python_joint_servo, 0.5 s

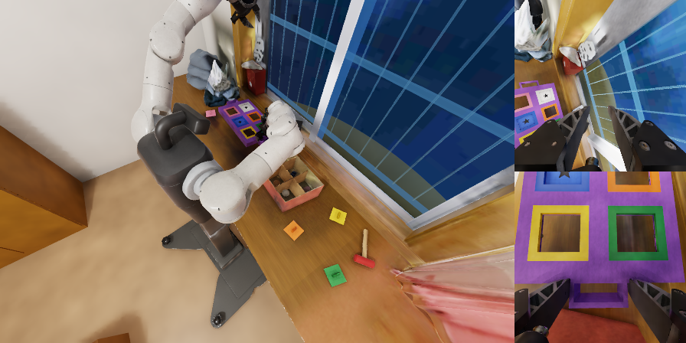R joints 8 -91 -38 -54 86 34 39, 492 105 104, -1 39 -92, 97 -20 -10, 76. L joints -51 -72 56 -28 136 26 72, 628 303 601, 69 0 -72, 66 -42 63, 32. Camera -110 -435 913, 41 40 -82, 70 -71 0
right.servo_j([0.135, -1.587, -0.671, -0.939, 1.492, 0.585, 0.682])
right.gripper.move(0.076)
left.servo_j([-0.885, -1.250, 0.979, -0.491, 2.378, 0.447, 1.250])
left.gripper.move(0.032)

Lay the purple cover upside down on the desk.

right.servo_j([0.161, -1.155, -0.589, -1.219, 1.588, 0.161, 0.877])
right.gripper.move(0.035)
left.gripper.move(0.031)
